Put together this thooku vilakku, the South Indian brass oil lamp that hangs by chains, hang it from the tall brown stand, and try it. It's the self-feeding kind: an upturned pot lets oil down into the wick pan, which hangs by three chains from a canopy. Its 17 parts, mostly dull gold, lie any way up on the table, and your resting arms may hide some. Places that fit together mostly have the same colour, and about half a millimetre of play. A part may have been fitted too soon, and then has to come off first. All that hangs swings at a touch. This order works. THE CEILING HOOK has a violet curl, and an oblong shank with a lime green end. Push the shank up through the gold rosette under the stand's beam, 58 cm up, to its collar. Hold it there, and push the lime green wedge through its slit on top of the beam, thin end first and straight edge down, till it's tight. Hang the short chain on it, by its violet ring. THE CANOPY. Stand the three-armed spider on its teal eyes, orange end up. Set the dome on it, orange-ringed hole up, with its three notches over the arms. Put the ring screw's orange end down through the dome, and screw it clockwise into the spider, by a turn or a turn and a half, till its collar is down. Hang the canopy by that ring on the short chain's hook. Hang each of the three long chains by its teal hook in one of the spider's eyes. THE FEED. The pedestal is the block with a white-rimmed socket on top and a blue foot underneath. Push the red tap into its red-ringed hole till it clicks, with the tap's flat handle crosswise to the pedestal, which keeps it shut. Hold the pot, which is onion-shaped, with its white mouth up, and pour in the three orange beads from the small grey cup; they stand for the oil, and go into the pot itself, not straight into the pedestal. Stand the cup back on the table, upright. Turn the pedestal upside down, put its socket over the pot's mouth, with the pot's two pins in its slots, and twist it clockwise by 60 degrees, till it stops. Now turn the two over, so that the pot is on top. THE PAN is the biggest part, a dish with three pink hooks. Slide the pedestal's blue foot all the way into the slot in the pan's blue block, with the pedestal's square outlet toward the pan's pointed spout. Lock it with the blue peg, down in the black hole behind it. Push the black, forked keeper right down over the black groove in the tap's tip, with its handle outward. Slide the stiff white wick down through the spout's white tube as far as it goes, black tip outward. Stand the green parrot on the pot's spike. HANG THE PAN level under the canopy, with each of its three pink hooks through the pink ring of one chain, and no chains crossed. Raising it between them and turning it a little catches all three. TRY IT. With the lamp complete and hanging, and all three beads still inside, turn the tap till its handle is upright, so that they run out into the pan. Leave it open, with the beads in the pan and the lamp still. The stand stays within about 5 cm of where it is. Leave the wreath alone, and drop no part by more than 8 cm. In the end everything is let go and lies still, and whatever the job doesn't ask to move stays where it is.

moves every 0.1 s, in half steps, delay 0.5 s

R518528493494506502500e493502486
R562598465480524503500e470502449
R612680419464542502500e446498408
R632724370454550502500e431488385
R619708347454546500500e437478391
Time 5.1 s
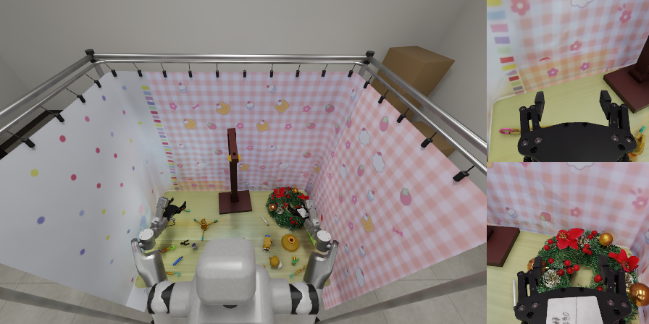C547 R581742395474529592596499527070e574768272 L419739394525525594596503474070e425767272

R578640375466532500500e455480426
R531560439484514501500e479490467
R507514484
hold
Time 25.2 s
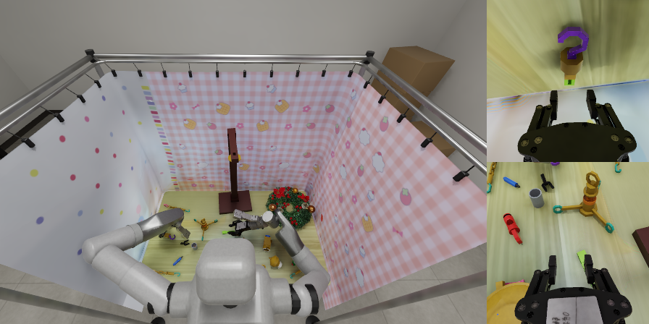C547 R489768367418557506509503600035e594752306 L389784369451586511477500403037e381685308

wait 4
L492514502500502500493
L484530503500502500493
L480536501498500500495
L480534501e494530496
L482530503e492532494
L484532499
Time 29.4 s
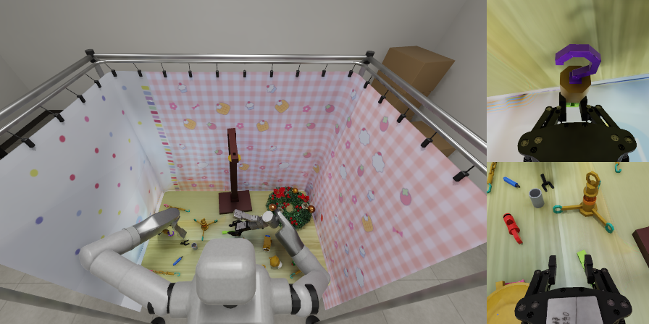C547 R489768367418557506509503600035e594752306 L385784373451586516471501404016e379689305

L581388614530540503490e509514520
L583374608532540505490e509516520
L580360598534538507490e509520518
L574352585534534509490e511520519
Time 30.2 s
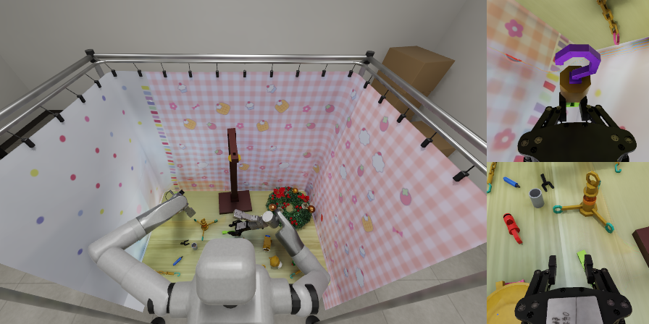C547 R489768367418557506509503600035e594752306 L408751413466571562429524434016e381693310

L509362520530512509490e509524512
L495376512526508509490e508522510
L484390503522504509490e508520508
L478404497520502507490e508520508
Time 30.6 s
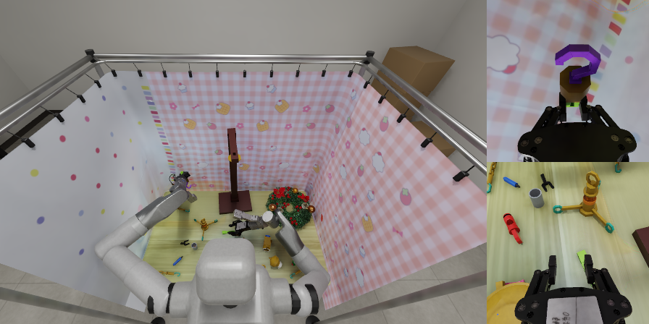C547 R489768367418557506509503600035e594752306 L421716429478547585413530461016e384698314

L476422495516500505490e506518506
L476442495512498503490e506514506
L482460495508498502490e506510504
L490478498e504508502
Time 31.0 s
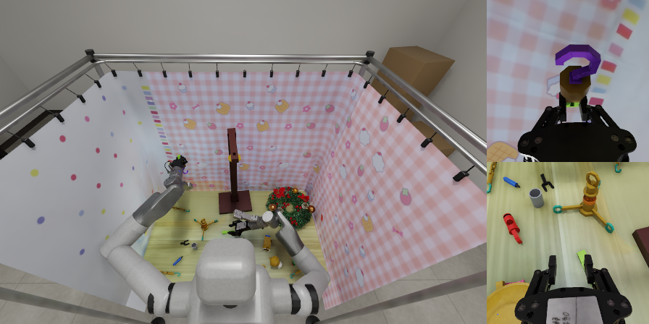C547 R489768367418557506509503600035e594752306 L421688432481527594407527474016e385702316

L498492500e502504502
hold
hold
hold
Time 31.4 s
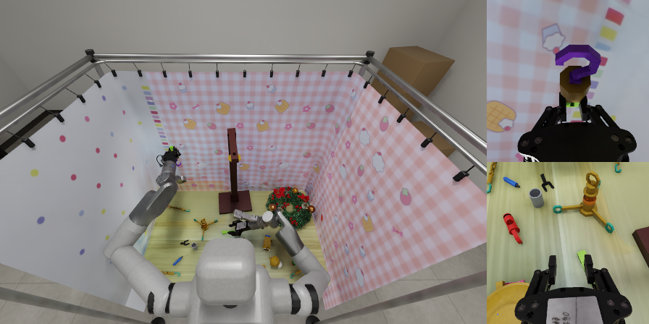C547 R489768367418557506509503600035e594752306 L416672431479516596406525476016e386705317

hold
hold
hold
hold
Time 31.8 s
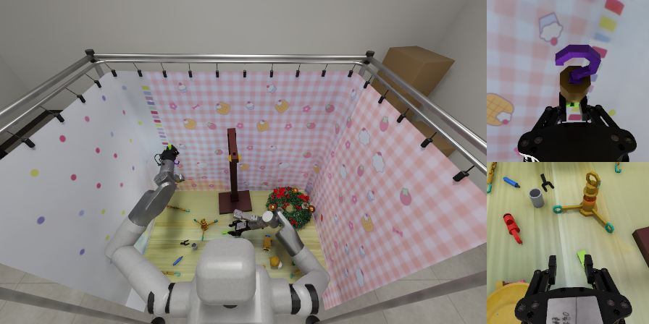C547 R489768367418557506509503600035e594752306 L415670431479515597406525476016e387706318

L508506502502502500490e500506500
L530518505500508500490e504514504
L562538511498518498490e512526509
L590554512498526496490e518540511
L610572509496532496490e524554511
L630586502494536494490e530566509
L643596490495540488490e534578503
L649600477495544484490e540590494
L644598460493544480490e545598484
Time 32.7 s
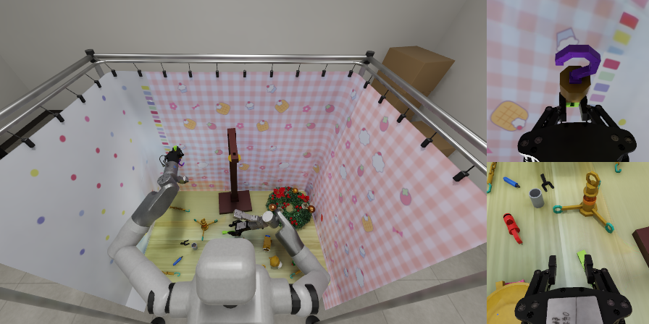C547 R489768367418557506509503600035e594752306 L421674432485515598405526481016e387708318

L639594446493542476490e549602470
L625584433495538472490e554604454
L609576425495534468490e557604438
L588564420496530466490e559598425
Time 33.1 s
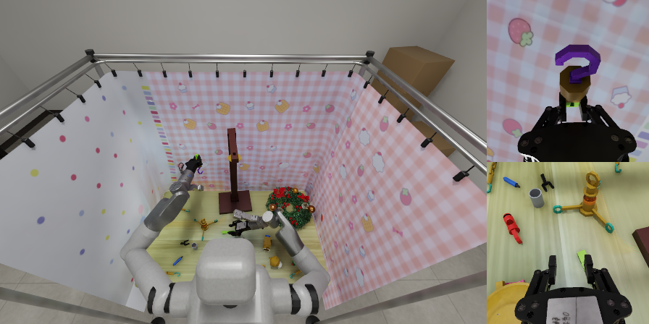C547 R489768367418557506509503600035e594752306 L450691432515517597406532509016e394723319

L564554419496526466490e562590413
L541546422496520466490e562578403
L523540427496512466490e561564395
L507536432495508468490e559550392
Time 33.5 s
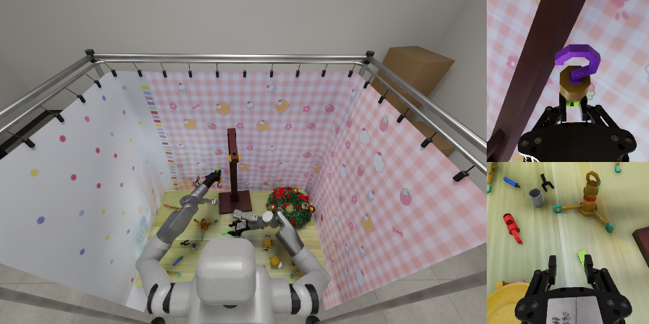C547 R489768367418557506509503600035e594752306 L477708421545514588419548533016e404743313

L495532438495504472490e557536394
L484530445495500478490e552524400
L480528451495498480490e548514408
L478524457497496484490e542506420
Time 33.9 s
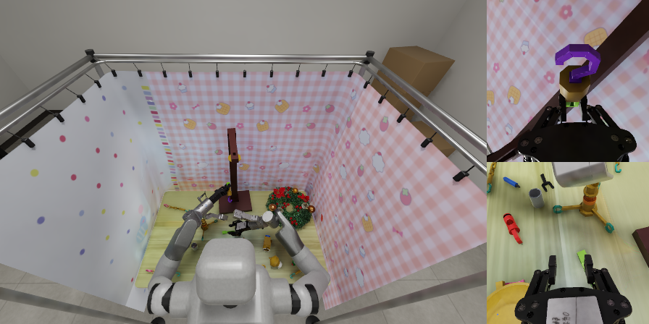C547 R489768367418557506509503600035e594752306 L489718405562503579440566545016e416760296

L480520465497496488490e533500433
L485514475496498492490e524498453
L491508486e515498473
L496502494e507498488
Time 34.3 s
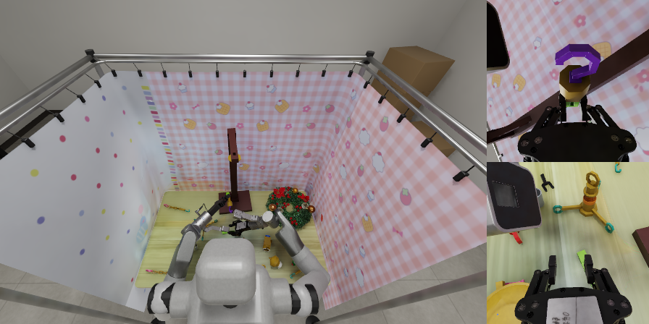C547 R489768367418557506509503600035e594752306 L488724393563493577454577545016e427767276

hold
L502496498
L502496498
hold
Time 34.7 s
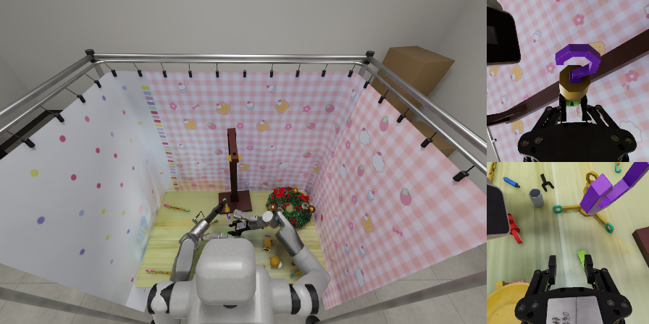C547 R489768367418557506509503600035e594752306 L485728387561490579459581542016e433768264

hold
hold
L519518513
L537534522502498498490
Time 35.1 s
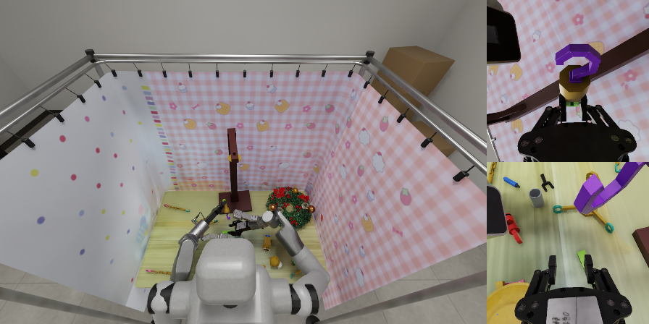C547 R489768367418557506509503600035e594752306 L484728387561490579459581542016e434768263

L541538524
L527524513e487500513
L519516513e481500515
L512514509
L506508502
hold
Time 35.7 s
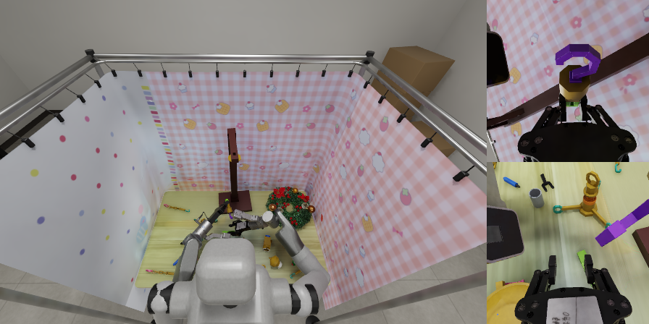C547 R489768367418557506509503600035e594752306 L489732389560489579459581542016e435768264

hold
R526488509496502500506
R551476518490504500506
R567470531488506497500
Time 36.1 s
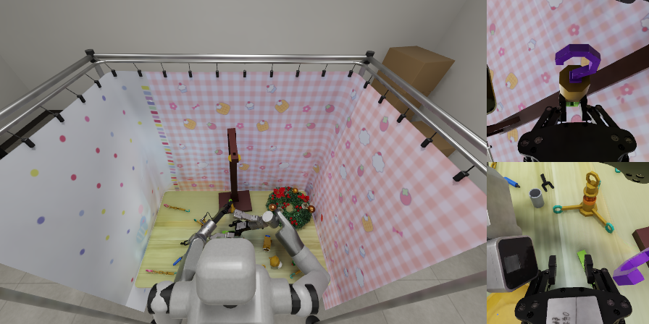C547 R489768367418557506509503600035e594752306 L492735391560489579460581542016e434768266

R541480522494504498500
R535470518484508495500
R542454510468512495500
R553442522466516497500e533444533
R553442520468516497500e537440530
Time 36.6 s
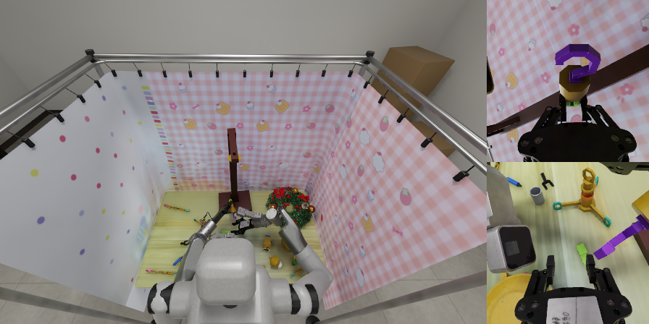C547 R495765368418557503510508599040e596750307 L492735391560489579460581542016e434768266

R561454523470520497500
R557454519472524505500
R547462518477528513500
R535468516483530517500
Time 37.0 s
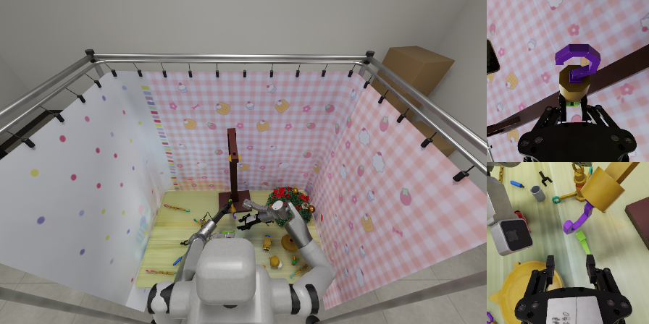C547 R503758371419559498517525595040e600745310 L492735391560489579460581542016e434768266

R503478514483526519500
R471478515481522523500
R453486512483512519500
R456492510487504513500
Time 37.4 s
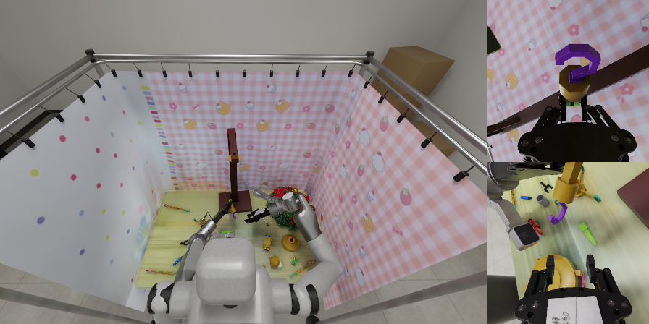C547 R514747375418557498529546584041e605737312 L492735391560489579460581542016e434768266

R462492508490500510500
R468492507494500508500e493494520
R472494505496500506500e499488516
R482498503496500504500
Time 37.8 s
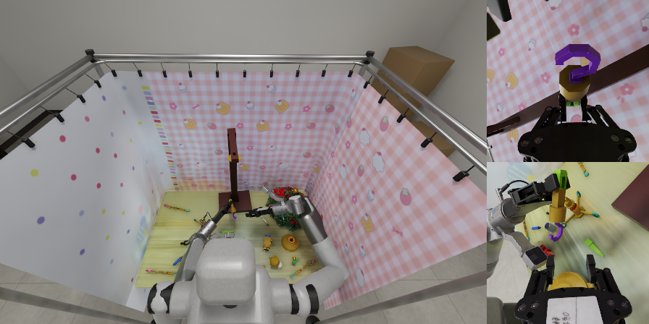C547 R513742378411544507536560571041e608737308 L492735391560489579460581542016e434768266

R488498503496500502500
R486498503496500504500
R480496501496498504500e507478512
R482496501496500504500e513470513
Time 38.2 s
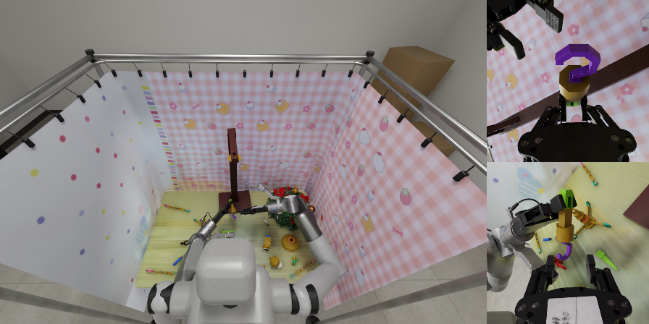C547 R506740380408538506532567567041e605738311 L492735391560489579460581542016e434768266

R492502504
R496502502
Re504492504
Re504492502
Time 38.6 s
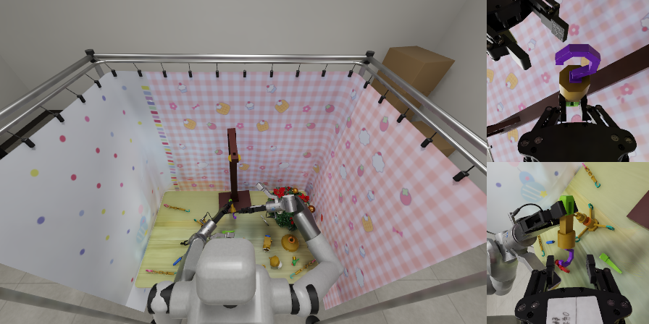C547 R504740381407536505531570564041e605737313 L492735391560489579460581542016e434768266

hold
hold
hold
R484506501498500502500
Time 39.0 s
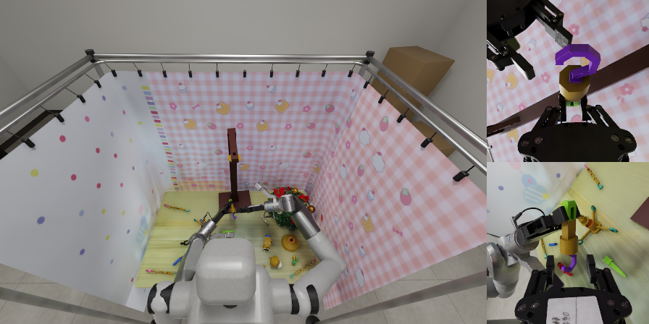C547 R502739381407536505530571563041e606734314 L492735391560489579460581542016e434768266

R474510501
R466510498
R472508497e501482514
R476506497e507474514
R488508499
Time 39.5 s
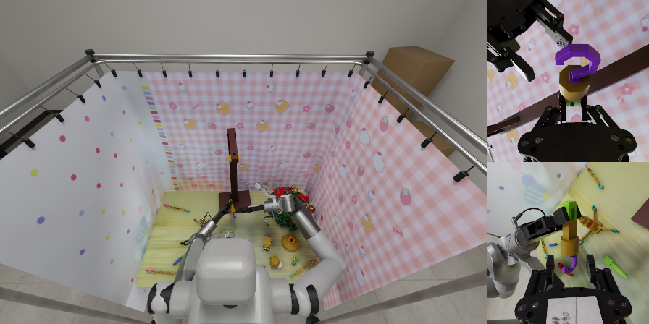C547 R502740382407536505531571563041e606733315 L492735391560489579460581542016e434768266

R488506501
R486504501
R482504497e500486510
R482504497e501482512
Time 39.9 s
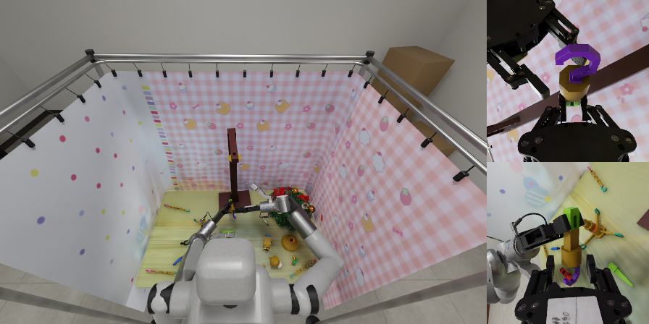C547 R496741382406534505529572563041e605733317 L492735391560489579460581542016e434768266

R492506500
R498502500500500500473
R498500500500500500473
R498500500500500500482
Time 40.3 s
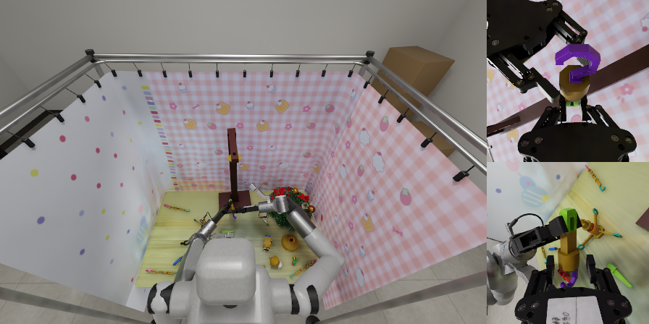C547 R494742382406535505530572563041e605731318 L492735391560489579460581542016e434768266

R498500500500498500489e504490504
R498500498500498500489e504490504
R500500498500500500489
hold
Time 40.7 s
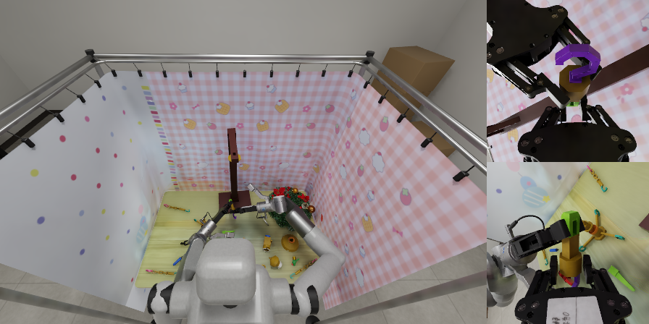C547 R493743382406535505530572563029e605729319 L492735391560489579460581542016e434768266

hold
hold
L500500500500500500514
L500498500500500500510
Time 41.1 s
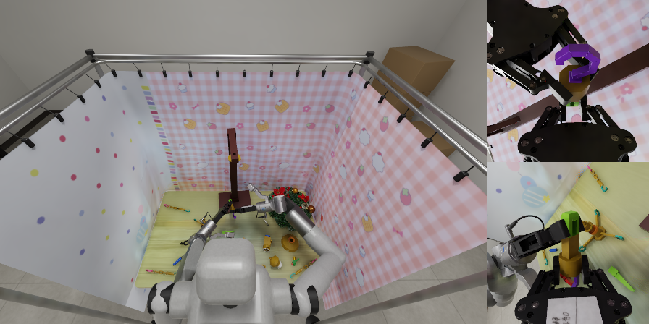C547 R492743382406535504530572563025e606728320 L492735391560489579459581542016e434768266

L500500500500500500507
hold
hold
hold
